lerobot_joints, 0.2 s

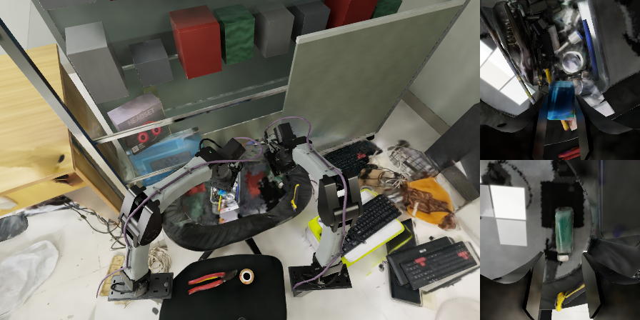R joints 14 108 84 -45 -4 -9, 390 -205 476, 33 15 -93, 41 -91 0, 43. L joints -45 114 102 -60 -7 -21, 303 16 519, 30 -13 -94, -40 -92 0, 30. Camera -150 -11 1383, 56 -4 -83, -5 -100 1
{"right_j1.pos": 14.2, "right_j2.pos": 108.4, "right_j3.pos": 83.6, "right_j4.pos": -44.5, "right_j5.pos": -3.6, "right_j6.pos": -9.1, "right_grip.pos": 49, "left_j1.pos": -45.1, "left_j2.pos": 114.3, "left_j3.pos": 101.8, "left_j4.pos": -59.7, "left_j5.pos": -6.7, "left_j6.pos": -20.8, "left_grip.pos": 35}

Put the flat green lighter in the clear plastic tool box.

{"right_j1.pos": 14.2, "right_j2.pos": 108.4, "right_j3.pos": 83.6, "right_j4.pos": -44.5, "right_j5.pos": -3.6, "right_j6.pos": -9.1, "right_grip.pos": 50, "left_j1.pos": -46.0, "left_j2.pos": 115.6, "left_j3.pos": 107.2, "left_j4.pos": -64.1, "left_j5.pos": -11.7, "left_j6.pos": -32.5, "left_grip.pos": 0}
